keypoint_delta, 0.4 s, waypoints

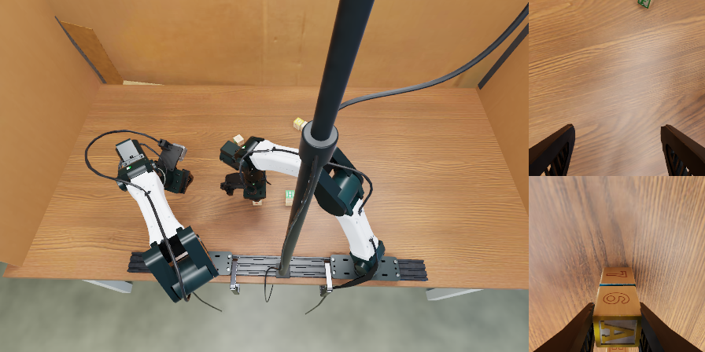R -39 874 416, 3 100 -1, 2 1 100, 29. L -266 769 430, 19 83 53, 94 -1 -33, 66. Camera 930, -1 87 49, 100 1 0

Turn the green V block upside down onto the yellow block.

R501500500497500468499500532 L500500500496501501504501498
